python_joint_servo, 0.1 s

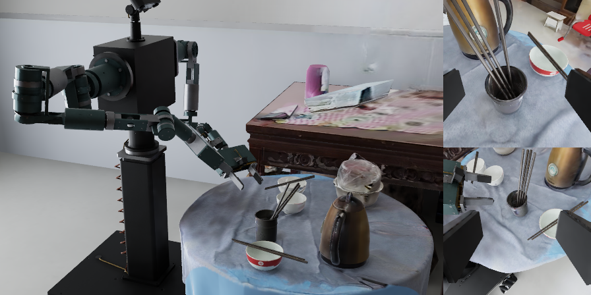R joints 6 18 -14 -110 112 39 -18, 449 -313 346, 38 62 -69, 73 -66 -18, 61. L joints -93 -105 159 -90 41 55 -46, 477 -106 201, 74 -48 -48, -52 -85 4, 80. Camera 943 -1677 929, -32 88 -34, 94 34 0
right.servo_j([0.106, 0.323, -0.245, -1.913, 1.961, 0.682, -0.318])
right.gripper.move(0.061)
left.servo_j([-1.626, -1.840, 2.768, -1.563, 0.721, 0.968, -0.803])
left.gripper.move(0.080)

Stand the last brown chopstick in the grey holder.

finish()
